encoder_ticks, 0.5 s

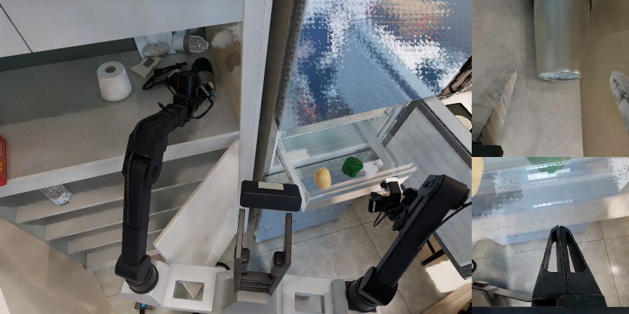R joints -31 132 -15 -74 33 -28, 341 -429 150, 79 16 -59, 19 -98 0, 0. L joints -13 120 -94 -1 7 -46, 559 212 396, 87 -9 -48, 25 -76 60, 83. Camera -172 42 1098, 56 4 -83, 8 -100 1
1696,3545,1878,1203,2424,1733,0,1906,3412,973,2041,2124,1525,83

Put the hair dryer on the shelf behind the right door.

1696,3545,1878,1203,2424,1733,0,1917,3517,814,2096,2115,1526,83
